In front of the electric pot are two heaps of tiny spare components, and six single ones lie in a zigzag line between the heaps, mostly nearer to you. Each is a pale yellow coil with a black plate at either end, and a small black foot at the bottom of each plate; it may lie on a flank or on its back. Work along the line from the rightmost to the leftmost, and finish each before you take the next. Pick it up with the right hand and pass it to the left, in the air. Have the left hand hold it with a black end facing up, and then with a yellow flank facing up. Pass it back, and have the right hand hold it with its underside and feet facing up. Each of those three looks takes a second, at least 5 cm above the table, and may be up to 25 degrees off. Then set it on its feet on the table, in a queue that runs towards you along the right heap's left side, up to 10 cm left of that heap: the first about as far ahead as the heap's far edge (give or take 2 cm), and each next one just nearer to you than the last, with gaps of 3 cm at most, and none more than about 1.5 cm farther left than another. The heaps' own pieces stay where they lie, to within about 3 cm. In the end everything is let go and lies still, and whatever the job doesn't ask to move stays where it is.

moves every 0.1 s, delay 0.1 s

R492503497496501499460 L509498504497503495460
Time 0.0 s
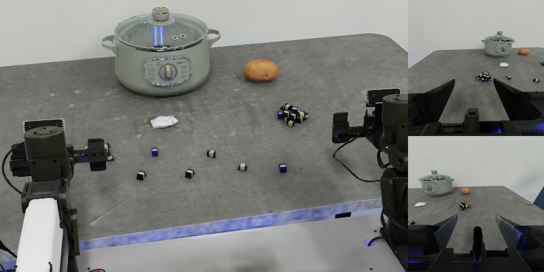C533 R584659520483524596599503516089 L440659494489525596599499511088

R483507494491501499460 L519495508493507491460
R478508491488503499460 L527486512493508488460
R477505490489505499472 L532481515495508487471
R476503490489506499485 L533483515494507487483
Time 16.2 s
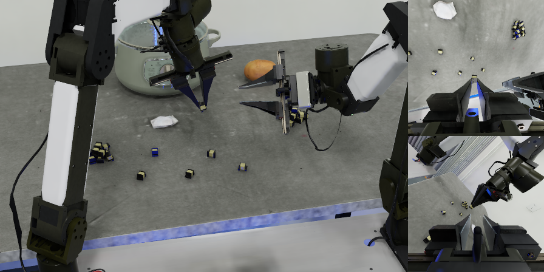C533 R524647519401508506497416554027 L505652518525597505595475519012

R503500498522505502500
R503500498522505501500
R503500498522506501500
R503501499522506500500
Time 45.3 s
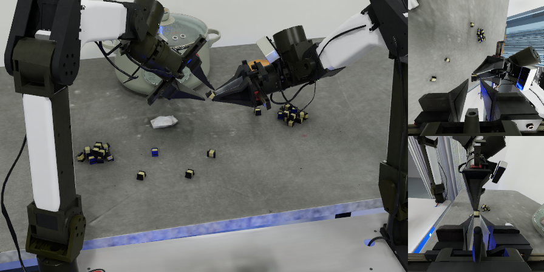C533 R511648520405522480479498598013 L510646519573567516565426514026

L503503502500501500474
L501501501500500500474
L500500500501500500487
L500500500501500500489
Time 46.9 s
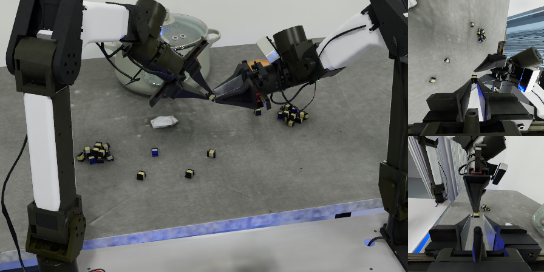C533 R511648520405522480479498598027 L510647519572567516565426515012

hold
R504500501
R508499501
R515497503 L498502500499500507490
R519495504 L496505499497500513490
R515497503508500503500 L493510498496500518490
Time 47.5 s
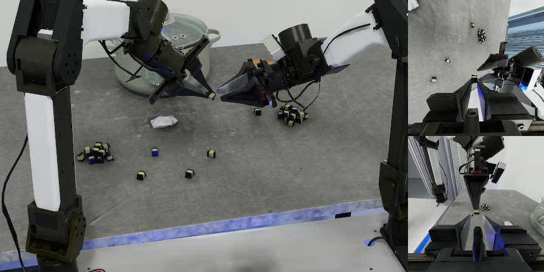C533 R516646521404522480479499598027 L510646520568572516570430515012

R509499501516500505500 L490514497495500519490
R506499500521501507500 L490513497495500519490
R507498502522502507500 L490512497495500519490
R507499502523502506500 L491512497494500519490
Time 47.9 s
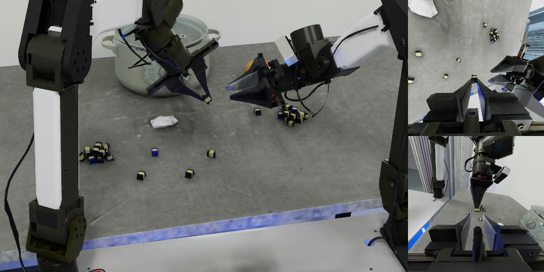C533 R519646521403518486481473594027 L507649519548587511585451518012

R507500502523503506500 L491511497494499520490
R507501500523503505500 L491510496495499520490
R506501500523504505500 L491509496495499520490
R505501499523504505500 L493507497496499513490
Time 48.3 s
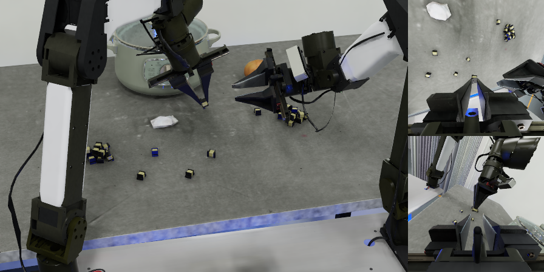C533 R522646520401515492486450585027 L506651519529595507594470519012

R505501499523505504500 L494506498497499506490
R504500500523505504500 L496504499
R503501500523505503500 L497504500
R503501499523505503500 L497504500
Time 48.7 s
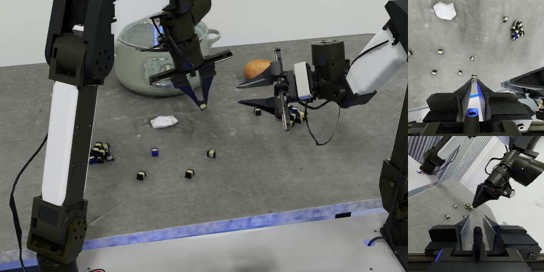C533 R523646519401511501493427568027 L506651518525597505595474519012

R503501498523505503500 L497504500
R503501498523505502500 L497503500
R503501499522506502500 L498502500
R503501500522506501500
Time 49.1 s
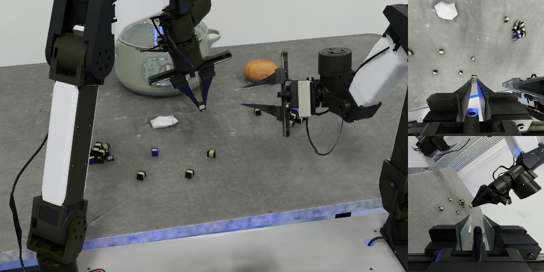C533 R525647518401507508498411545027 L505652518524597505595475520012

R503500500523506501500
R503501500523507500500
R503501500522507500500
R503501500522507500500
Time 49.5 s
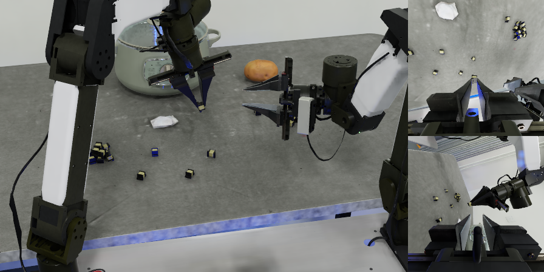C533 R526647517401502516501401515027 L505652518524597505595475520012

R503500501522507500500
R502500501515505500500
R501500501506503500500
hold
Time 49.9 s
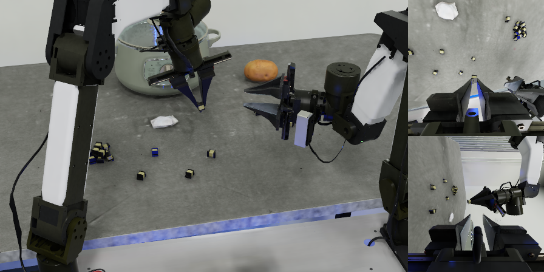C533 R526646516402499520501400499027 L505652518524597505595475520012

R501502501
R501502501
R501502501
hold
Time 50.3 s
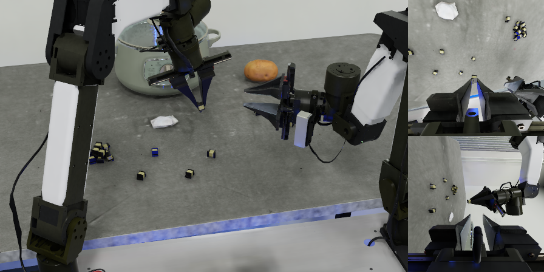C533 R526646517402499521501400499027 L505652518524597505595475520012

hold
hold
hold
L500500499506523502490
L500500499512545503490
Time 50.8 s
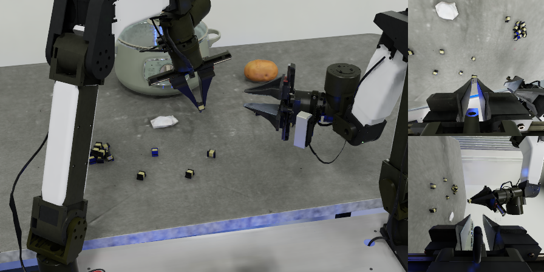C533 R526647517402499521501400499027 L505652518524597505596476513012

L501500500515559504490
L502498501516563504490
L503497501516544496490
L504497501514525488490
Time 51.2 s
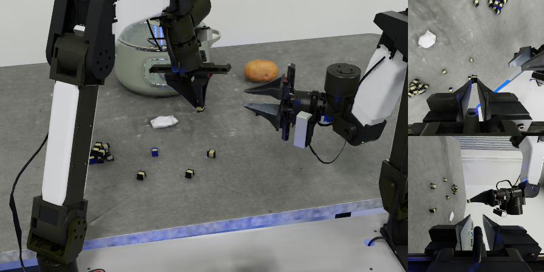C533 R526647517402499522501400499027 L504654517526596506581482444012

L507493504514514481490
L510491506515511479490
L512491505515510480490
L512490505515510480490
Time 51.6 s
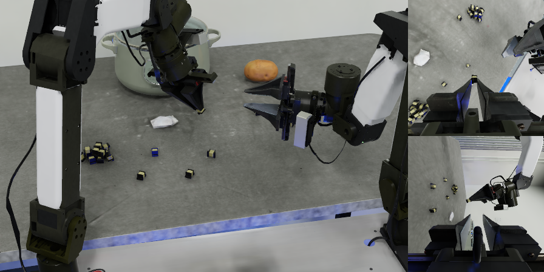C533 R526647517402499522501400499027 L505653518545588515570475433012

L511489505516509480490
L510489505516509480490
L510488504517509481490
L509487504518508481490
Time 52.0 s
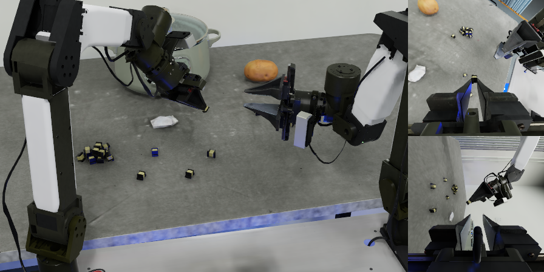C533 R526647517402499522501400499027 L506653518567571524557473422012

L509486504519507481490
L509486504519507481490
L508486503519507481490
L507485503520506481490
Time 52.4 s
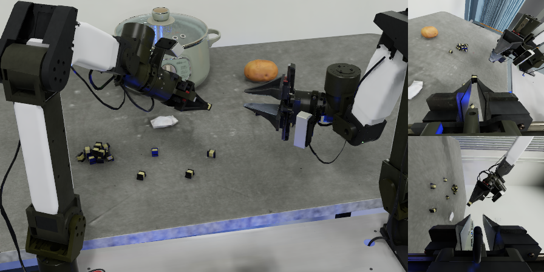C533 R526647517402499522501400499027 L508653519579552531548477415012

L507484503520505482490
L506483502520505482490
L505485501520504482490
L505486500520504483490
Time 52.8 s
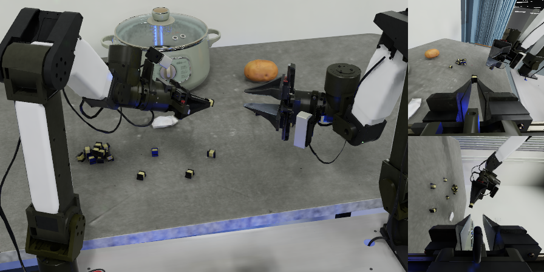C533 R526647517402499522501400499027 L509651520589527537542487410012

L504485500521503483490
L503485499521502483490
L502486498514502489490
L502487497508502494490
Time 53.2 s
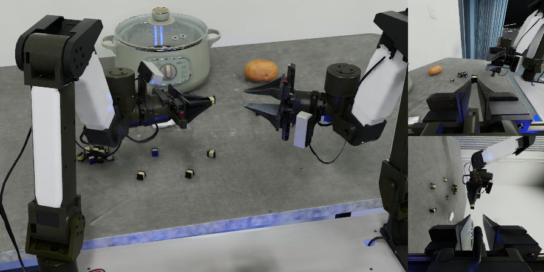C533 R526647517402499522501400499027 L510649521592503540540499408012

L501492497503502498490
L501496497
L501497497
L501497497
